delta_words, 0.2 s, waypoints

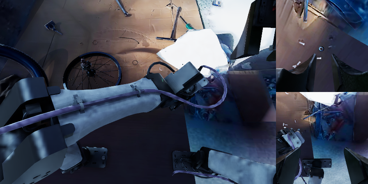R 285 247 204, 2 87 49, 100 2 -6, 87. L 143 492 169, 51 82 26, 48 -2 -88, 29. Camera 559, -1 92 39, 100 1 0

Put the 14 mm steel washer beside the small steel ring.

R right 0 L left 3 down 17 away 2 ccw 2 tipleft 2 close 1
